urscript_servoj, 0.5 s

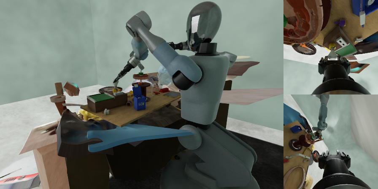R joints -111 -1 105 87 50 34 -53, 511 -331 1036, 57 82 -7, 36 -17 92, 39. L joints -77 -80 103 -90 -5 16 70, 620 133 795, 58 41 -71, -58 82 0, 50. Camera -327 901 1052, 63 -72 -29, -75 -66 -1
servoj([-1.9415, -0.0233, 1.8355, 1.5111, 0.8753, 0.6018, -0.9213]) # right
rq_move(160) # right
servoj([-1.3390, -1.3952, 1.7970, -1.5765, -0.0843, 0.2751, 1.2205]) # left
rq_move(131) # left

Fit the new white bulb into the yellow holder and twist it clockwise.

servoj([-1.3034, -1.3863, 1.7883, -1.5886, -0.0518, 0.3032, 1.2225]) # left
rq_move(235) # left
